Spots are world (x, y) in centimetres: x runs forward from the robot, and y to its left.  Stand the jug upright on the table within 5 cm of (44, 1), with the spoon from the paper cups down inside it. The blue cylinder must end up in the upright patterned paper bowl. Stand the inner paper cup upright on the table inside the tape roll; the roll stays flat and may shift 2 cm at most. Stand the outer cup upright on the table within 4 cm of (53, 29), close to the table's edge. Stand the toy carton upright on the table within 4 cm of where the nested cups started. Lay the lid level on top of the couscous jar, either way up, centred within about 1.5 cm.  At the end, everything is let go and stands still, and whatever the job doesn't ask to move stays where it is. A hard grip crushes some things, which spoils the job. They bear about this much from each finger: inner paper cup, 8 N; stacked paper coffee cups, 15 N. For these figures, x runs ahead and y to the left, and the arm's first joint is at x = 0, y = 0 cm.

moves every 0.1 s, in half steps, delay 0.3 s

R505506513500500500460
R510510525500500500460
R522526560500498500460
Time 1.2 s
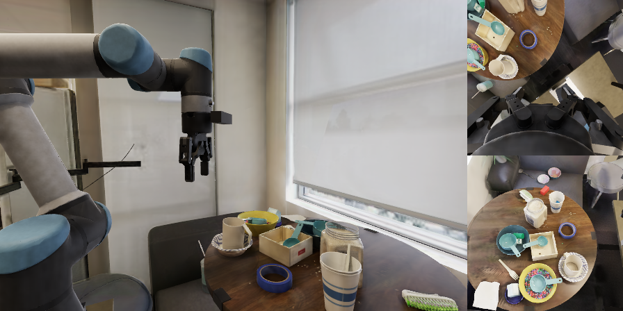C504 R474528391499600500473500404085

R532538585500498500468
R543552617500498500483
R548556627500498500493
R551560637
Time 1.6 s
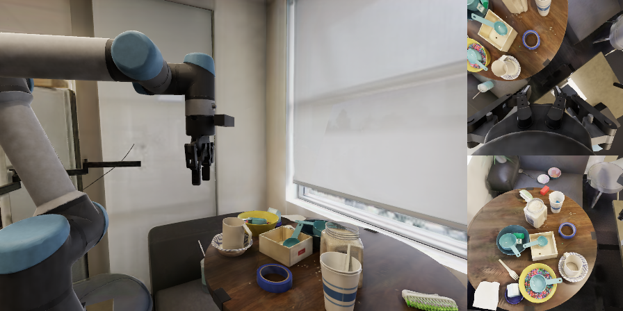C504 R477531400499600501474500403043

R551562637
R549562637500498500500
R549562635
R548560631
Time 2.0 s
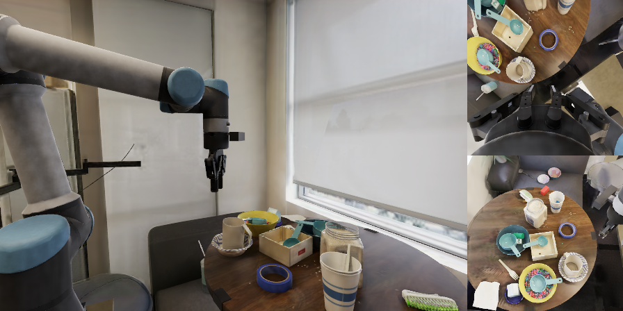C504 R485540421500600501475501403036

R546560625498498502500
R535566594
R524576567
R509566531
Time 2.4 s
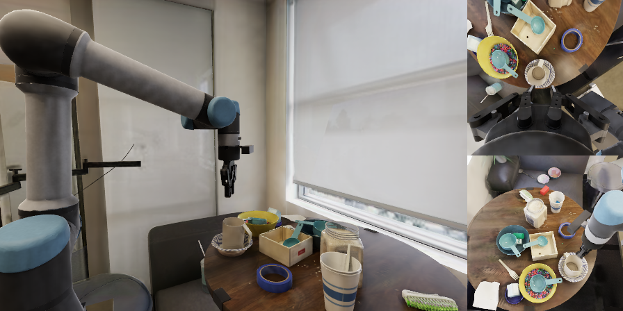C504 R494550445500600501476501403036

R503554514500498500500
R498528502
R496518500
R496506498
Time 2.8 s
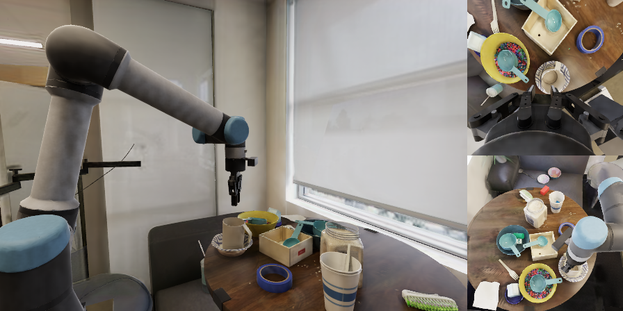C504 R499562456500600500477500403036

R496506498
R496506498
R496506498
R496504498
R498504498
hold
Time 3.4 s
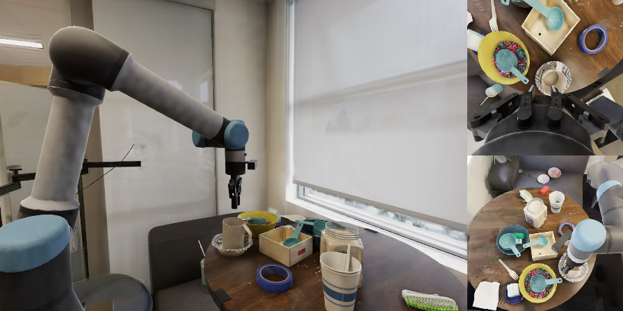C504 R499564456500600500477500403036

hold
hold
hold
R502516502
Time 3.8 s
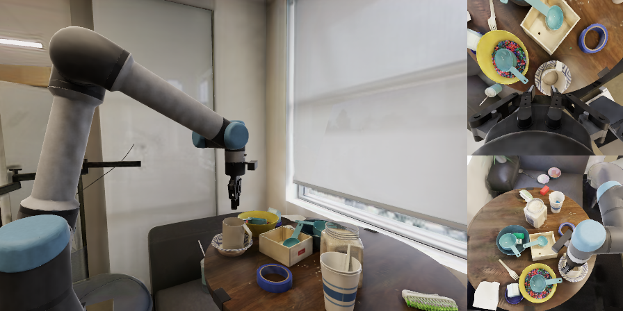C504 R498564456500600500477500403036

R503532506
R505558509
R503572508
R502570504
R500556504
R500530502
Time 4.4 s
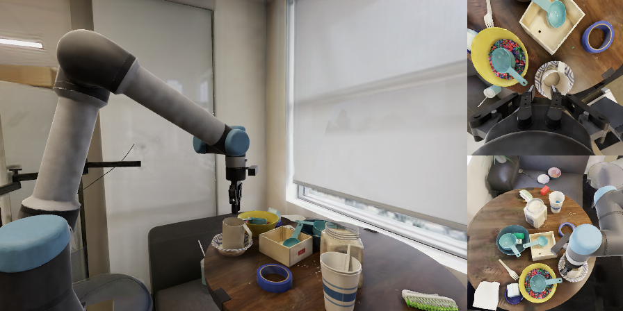C504 R499571457500600500477500403036

R500514502
R500502500500500500464
R500500502500500500464
R500500502500500500465
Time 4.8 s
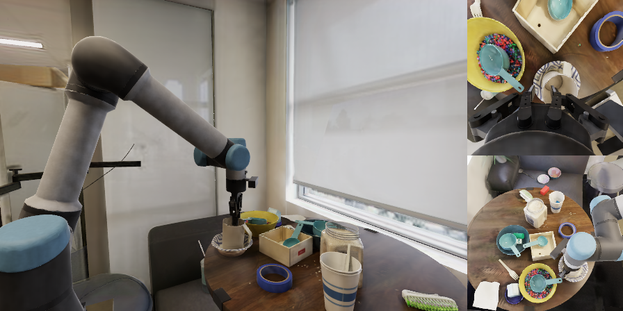C504 R499580457500600500477500403036

R500500502500500500481
R502500500500500500495
R502498500500500500495
R502498500500500500495
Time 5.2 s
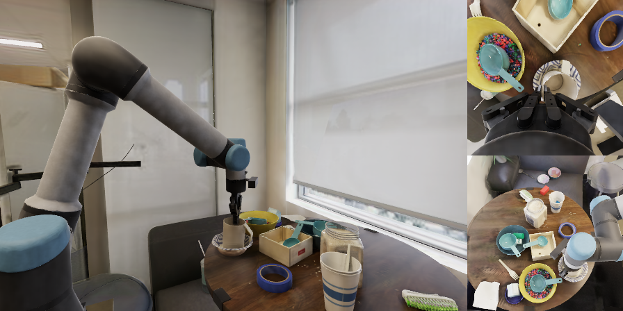C504 R499580457500600500477500403006

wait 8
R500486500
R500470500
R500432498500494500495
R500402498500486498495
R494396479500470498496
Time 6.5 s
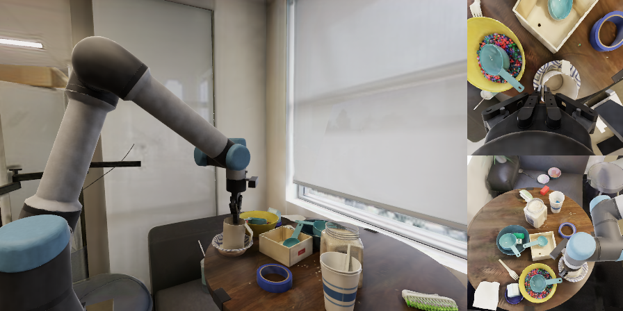C504 R499579457499600500477500403005

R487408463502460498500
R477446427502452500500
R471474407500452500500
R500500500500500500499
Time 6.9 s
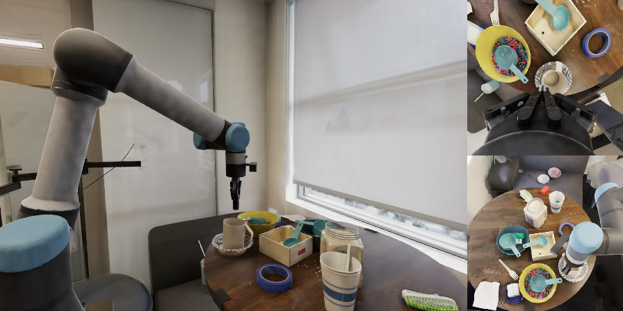C504 R499564455500600500489500401002

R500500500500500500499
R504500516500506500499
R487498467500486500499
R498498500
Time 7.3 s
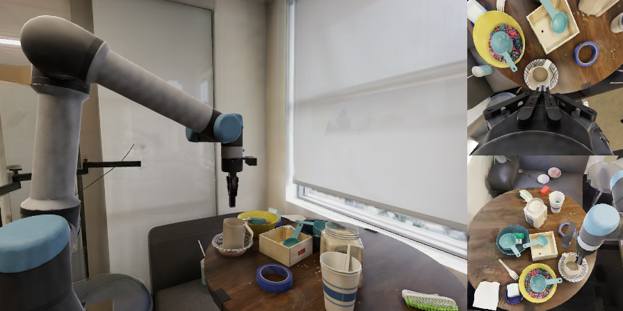C504 R496560447499600500506500400002

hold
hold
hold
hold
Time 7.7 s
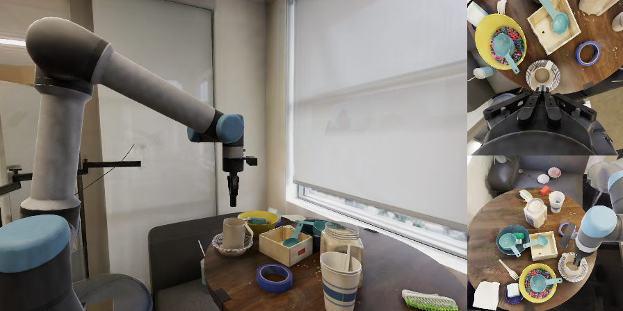C504 R496560446499600500508500400002

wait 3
R501506510500504500534
R504512518500508500534
R508528539500516500534
R513540553500520500521
R513554555500524500509
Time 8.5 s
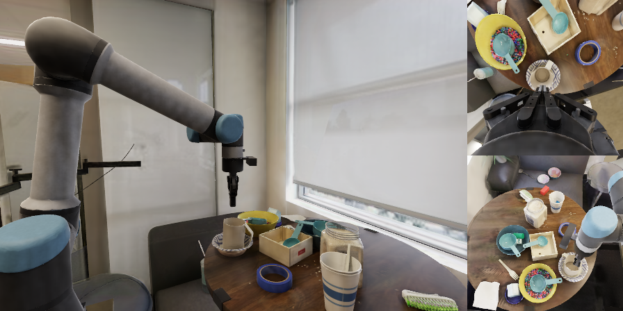C504 R496560447499600500506500400009

R512558543500524498500
R508564523500518498500
R503566510500510500500
R500558500
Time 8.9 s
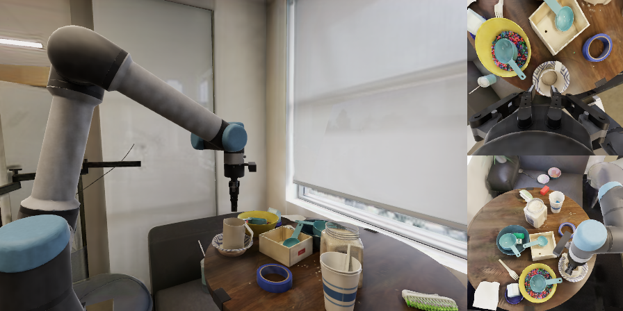C504 R498568456500600500492500400036

R500546500
R500526500
R500516500
R500506498500500502464
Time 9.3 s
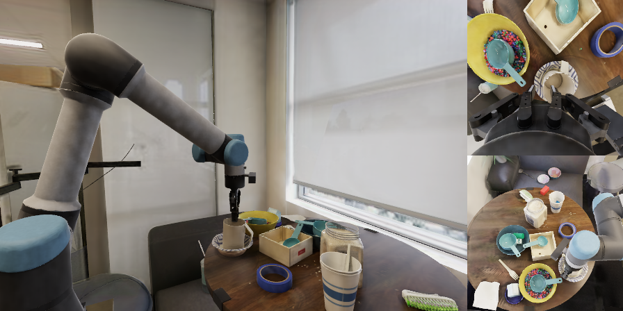C504 R498577457500600501488501401036

R500506498500500502464
R500506498500500500466
R500506500498500500481
R500504500498500500495
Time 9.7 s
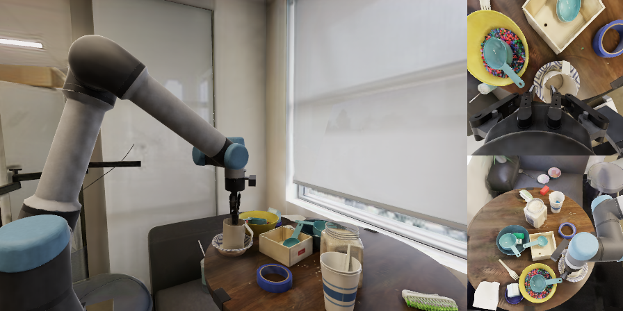C504 R498579457500600501488501401027

R498500498498500502495
R498502498498500502495
hold
hold
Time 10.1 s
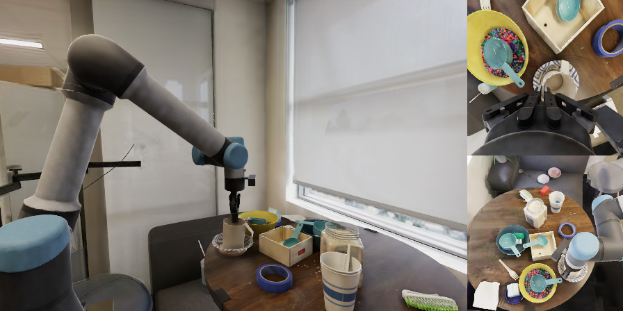C504 R498579457500600500488500401005

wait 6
R502486500
R502470500
R502432498502492500495
R500406496502484498495
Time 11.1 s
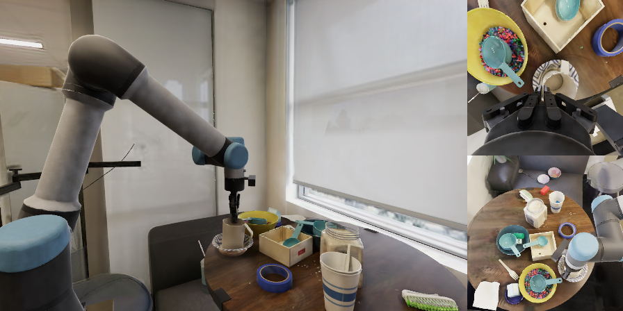C504 R498579457500600500487500401005

R494398477502468498495
R488414461500460498495
R477450425500452500495
R471478405500452500495
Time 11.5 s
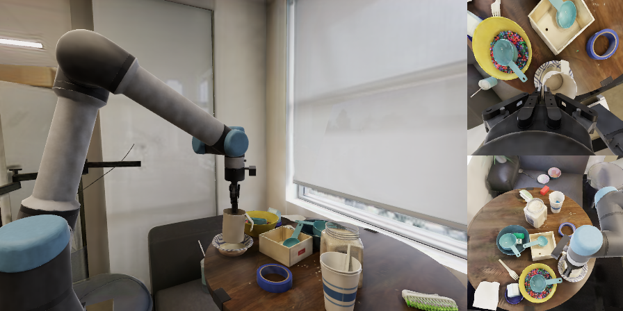C504 R498567457500600500494500400005

R460508374500448500495
R457518361500448498495
R458528367500450498495
R465528384500456498495
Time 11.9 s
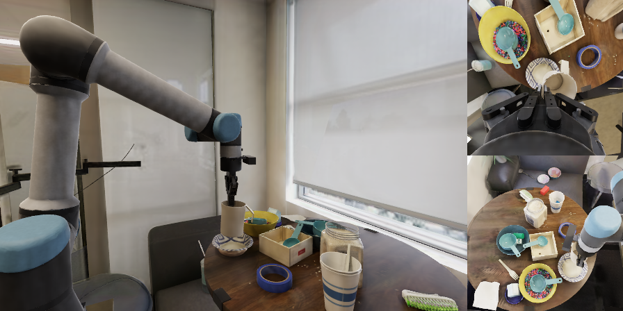C504 R493559440499600500526500404005

R477548423500460500495
R485568450500464500495
R494578481500476500495
R497574492500490500495
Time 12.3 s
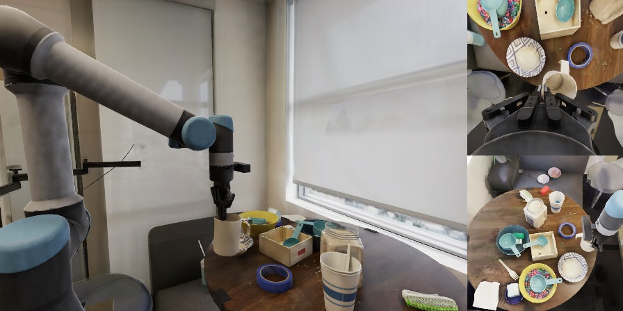C504 R487564421500600500550500414005

R498554500
R498542500
R498520500
R498512500
